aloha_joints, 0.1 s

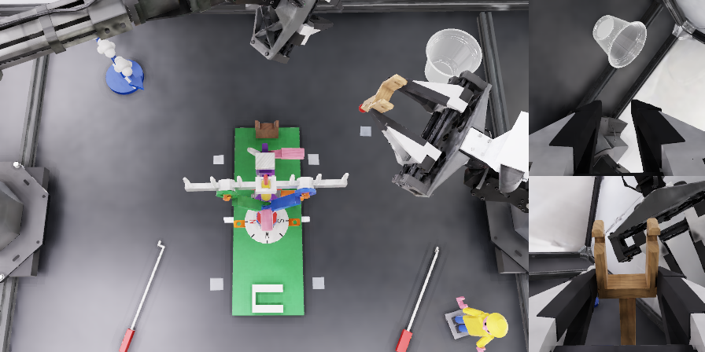R joints 5 -26 68 -142 63 141, 89 -147 289, 47 86 20, 84 -51 20, 37. L joints 23 21 -18 0 44 -111, 230 -94 257, 27 -63 -73, 59 -49 64, 21. Camera -156 -7 800, 29 1 -96, -1 -100 -1
[0.393, 0.363, -0.321, -0.002, 0.768, -1.933, 0.34, 0.081, -0.448, 1.192, -2.483, 1.093, 2.452, 0.60]

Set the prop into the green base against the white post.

[0.354, 0.382, -0.410, -0.105, 0.909, -2.017, 0.36, 0.077, -0.433, 1.189, -2.484, 1.109, 2.458, 0.00]
